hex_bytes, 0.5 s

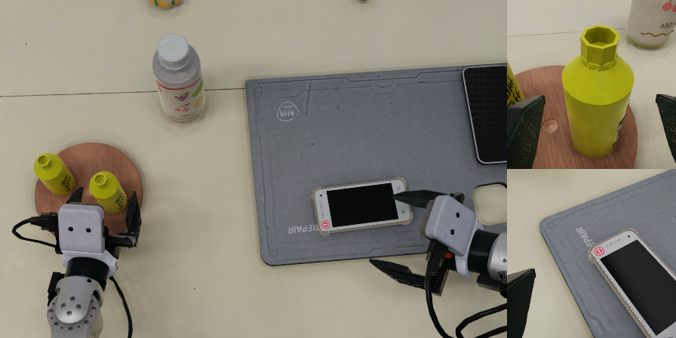R 165 858 209, -83 45 33, 37 0 93, 82. L -187 889 259, 8 35 94, 100 -1 -8, 65. Camera 962, 0 95 32, 100 0 0

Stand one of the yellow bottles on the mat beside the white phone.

8008008008008008000008117FF89F7F77FC806E7D
